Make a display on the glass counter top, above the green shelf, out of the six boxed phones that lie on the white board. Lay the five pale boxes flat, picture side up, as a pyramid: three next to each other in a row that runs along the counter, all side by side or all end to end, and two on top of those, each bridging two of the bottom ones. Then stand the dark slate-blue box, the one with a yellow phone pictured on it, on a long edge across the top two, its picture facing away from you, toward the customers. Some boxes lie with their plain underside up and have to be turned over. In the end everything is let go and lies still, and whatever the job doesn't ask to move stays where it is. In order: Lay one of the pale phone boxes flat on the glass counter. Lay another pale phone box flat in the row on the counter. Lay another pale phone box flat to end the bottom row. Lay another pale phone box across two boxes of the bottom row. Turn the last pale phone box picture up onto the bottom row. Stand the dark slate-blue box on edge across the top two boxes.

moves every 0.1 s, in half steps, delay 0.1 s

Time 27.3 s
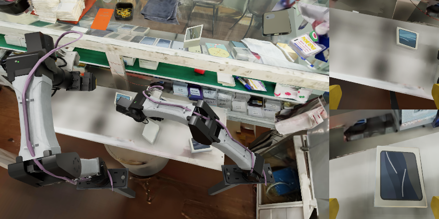C561 R486695367525572565591506458093 L419636353499588547600501501094

R529516490493504486500
R529516490495504486500
R529516490495504486500
R529516490495504486500
R529516490495504486500
R529516490495504486500
R529516490495502486500
R526514493495502486500
R518508497497502490500
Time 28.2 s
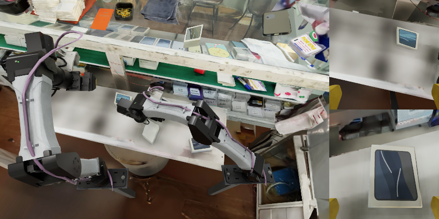C561 R488697366529572563591501458093 L419636353499588547600501501094

R510502499
R506500500
R504498500
R504498502
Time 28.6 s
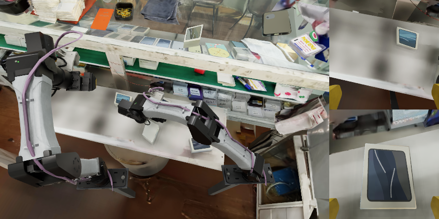C561 R489698366530572563590500457093 L419636353499588547600501501094

R502496502
R502496502
R502496502
R502496502
R502496502
R502496502
R502496502
hold
R497514520502500504500
R492530539507498510500
R504550544504500508500
R518564539502500500500
R518554529500500498500
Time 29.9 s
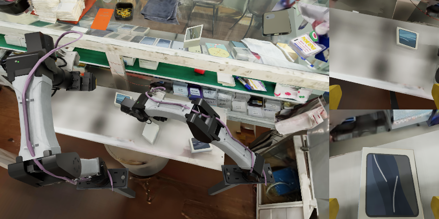C561 R491703370530572563589501455093 L419636353499588547600501501094

R515546517498498496500
R506530508
R502518504
R496508502
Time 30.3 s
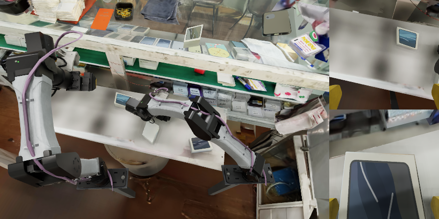C561 R494709373532572562589500454093 L419636353499588547600501501094

R496508500
R498508500500496498461
R498508500500496498461
R500508500500496498479
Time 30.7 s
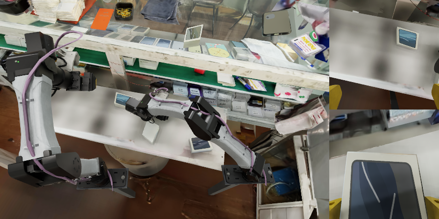C561 R494709373532572562589500454073 L419636353499588547600501501094

R500508500500496498485
R500508500500496498485
R500508500500496498485
R500508500
R500508500
R500508498
R502508498
R516480491495496488490
R529454484491496480490
R515412485495494490490
R501370488502492500490
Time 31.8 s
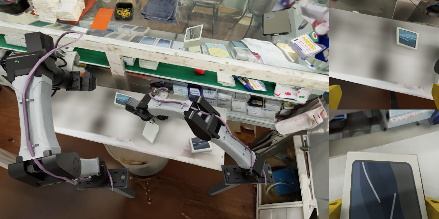C561 R495708372533572561589497455070 L419636353499588547600501501094

R498342468508488508490
R493348476513488513490
R500332458517486515490
R518342431514480507490
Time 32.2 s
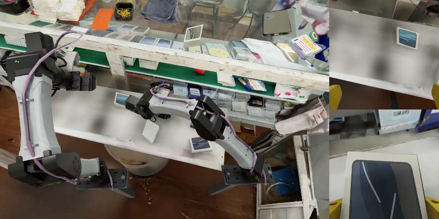C561 R497698369532573560590495457070 L419636353499588547600501501094

R541354408512474497490
R534382430510480495490
R539372446512480497490
R546364457514482499490
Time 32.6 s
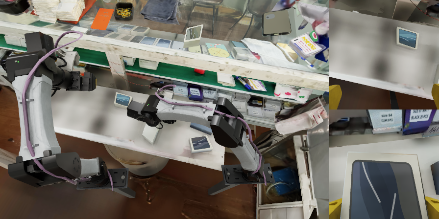C561 R501683355525573563595494469070 L419636353499588547600501501094

R568346462516482495490
R555364477516486499490
R553356481518486499490
R564358492518488497490
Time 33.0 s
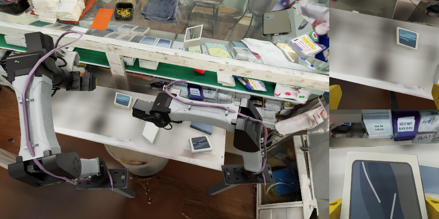C561 R508670350522573564596494474070 L419636353499588547600501501094

R578348498518488493490
R562368502520490495490
R561358513522490499490
R561350525522492501490
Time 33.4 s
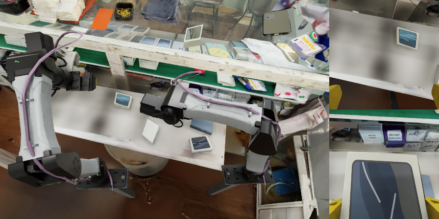C561 R515658347521573565597491479070 L419636353499588547600501501094

R566338538522490505490
R556360531522492505490
R558358533522490507490
R559364545520488505490
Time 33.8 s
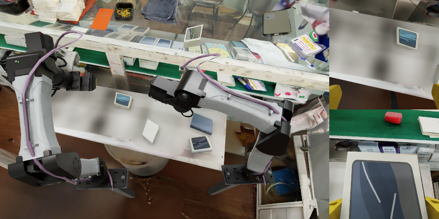C561 R522644351519572567598492482070 L419636353499588547600501501094

R562360565521488509490
R564368574521490513490
R560380569519490515490
R546394562519488517490
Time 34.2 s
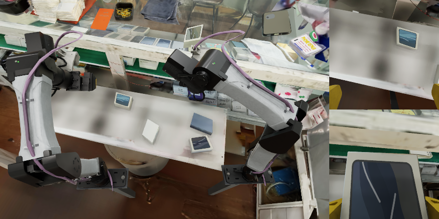C561 R531632362518570569598490483070 L419636353499588547600501501094

R538406564519488517490
R536412568519490517490
R536412574521492519490
R535418580521494517490
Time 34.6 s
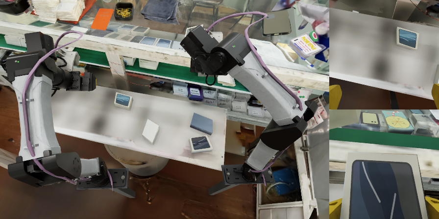C561 R541625373517571568598491485070 L419636353499588547600501501094

R531432584521496515490
R527444587519496513490
R525452589519496513490
R525448587521498513490
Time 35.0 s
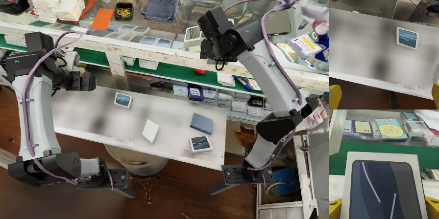C561 R549624383518573566598491483070 L419636353499588547600501501094

R518442577525498513490
R512438569527498515490
R507438560527496515490
R505434554527498515490
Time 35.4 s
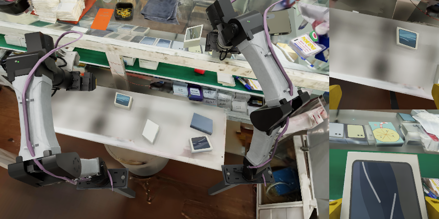C561 R554626394520574564598490481070 L419636353499588547600501501094

R503434548529498512490
R498434536529498512490
R498438528527498511490
R498434530529498512490
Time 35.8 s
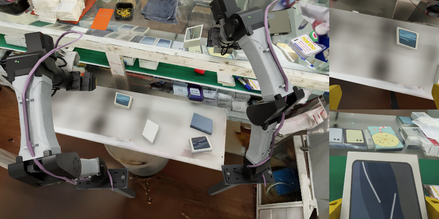C561 R556626399520574564598491480070 L419636353499588547600501501094

R498434532529500512490
R500434532529500512490
R500432534531502512490
R499434526529500512490
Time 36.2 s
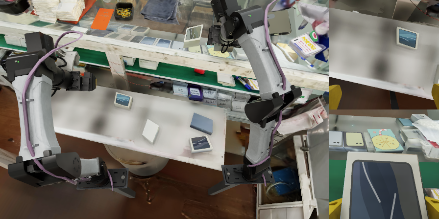C561 R557626402520574565597492479070 L419636353499588547600501501094

R497434520529500512490
R495432516529498512490
R493432516529498512490
R493432516529498512490
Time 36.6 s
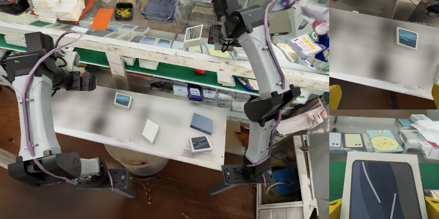C561 R558627402520574564597492479070 L419636353499588547600501501094

R493432516529498510490
R493430516529500510490
R493430516529500510490
R493432516529500510490
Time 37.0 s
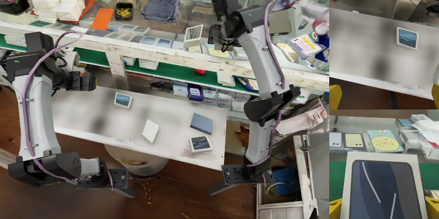C561 R558626403520573565597492479070 L419636353499588547600501501094

R495436512527500511490
R495436512527500511490
R495436512527500511490
R495436510527500511490
R495436510527500511490
R495436512527500511490
R495436512527500511490
R495436510527500511490
R495436510527500511490
R495436512527500511490
R495436512527500511490
R495436512527500511490
R495436510527500511490
R495436512527500511490
R495438510525500511490
R495438510527500511490
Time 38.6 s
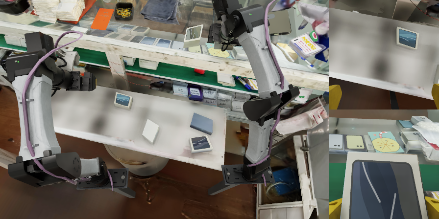C561 R557625403519573566598493479070 L419636353499588547600501501094

R495442510525500509490
R497450510523500509490
R497448510523500509490
R497448510523500509490
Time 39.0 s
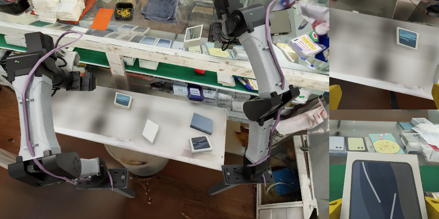C561 R557625403519572566598493479070 L419636353499588547600501501094

R497446510523500509490
R497446510523500509490
R491458519521500513490
R487468527521500517490
R484482531519500521490
R482494531515500521490
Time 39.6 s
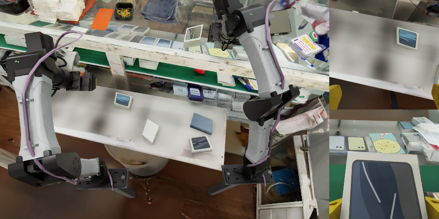C561 R557627405518574565598494479070 L419636353499588547600501501094

R483492521515500521490
R487486511515500521490
R490494501511500517490
R490504499507498516490
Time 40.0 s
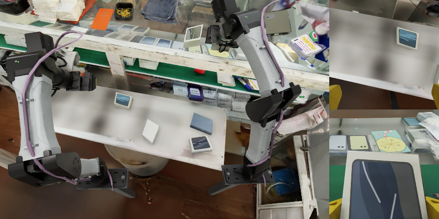C561 R556630406516574566598499478070 L419636353499588547600501501094

R488504499505498512490
R488502499502498508490
R488502501500496506514
R488502499500496506514
